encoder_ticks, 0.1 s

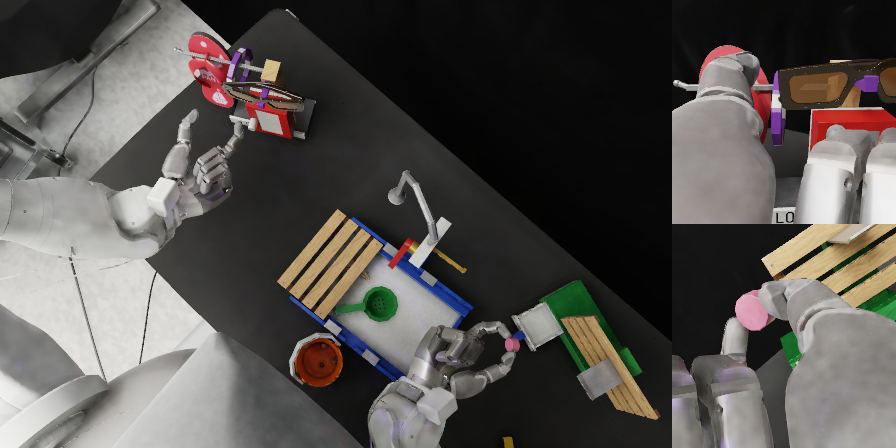R joints 21 -38 31 96 71 37 25, 440 -195 156, 75 -52 39, -64 -73 25, 19, tips -40 -86 193, -37 -112 194, -19 -80 96, 0 -82 92, 20 -87 81. L joints 15 -84 27 110 82 41 19, 378 413 196, 84 31 44, 54 -56 -63, 69, tips -52 62 200, -51 143 200, -17 78 100, 1 80 93, 21 83 84. Camera 261 25 998, 15 14 -98, 68 -73 0
2281,1617,2399,3143,2851,2471,2329,19,-40,-86,193,-37,-112,194,-19,-80,96,0,-82,92,20,-87,81,2216,1096,2352,3297,2979,2509,2263,69,-52,62,200,-51,143,200,-17,78,100,1,80,93,21,83,84

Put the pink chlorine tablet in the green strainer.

2282,1604,2377,3129,2771,2485,2326,0,-40,-86,193,-37,-112,194,-19,-80,96,0,-82,92,20,-87,81,2216,1096,2352,3297,2979,2509,2263,71,-52,63,200,-51,143,200,-17,78,100,1,80,93,21,83,84
